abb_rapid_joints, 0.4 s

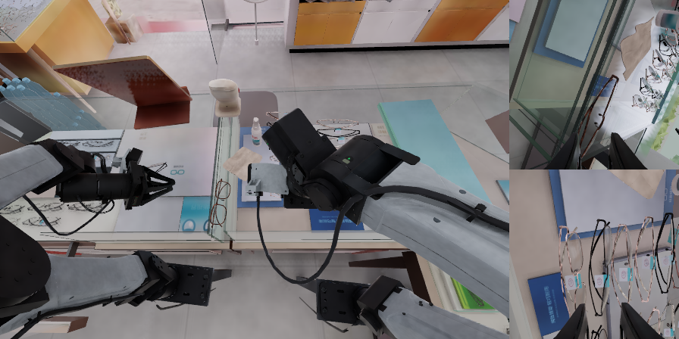R joints 43 77 57 -50 9 -53, 234 -47 341, 37 12 -92, 92 5 38, 22. L joints 42 88 47 -66 47 14, 217 256 300, 34 -68 -65, 42 -51 75, 20. Camera 52 0 767, 43 8 -90, 9 -99 -4
T_ROB_R: MoveAbsJ [43.3,76.6,57.1,-49.6,9.5,-52.9], vmax, fine, tool0;
T_ROB_R: g_MoveTo 22.2;
T_ROB_L: MoveAbsJ [41.7,87.9,46.9,-65.9,47.3,14.0], vmax, fine, tool0;
T_ROB_L: g_MoveTo 20.4;

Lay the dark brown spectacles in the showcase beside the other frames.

T_ROB_R: MoveAbsJ [42.5,74.9,57.2,-49.4,10.1,-52.2], vmax, fine, tool0;
T_ROB_R: g_MoveTo 21.8;
T_ROB_L: MoveAbsJ [35.9,98.7,55.6,-77.7,44.9,38.6], vmax, fine, tool0;
T_ROB_L: g_MoveTo 21.6;
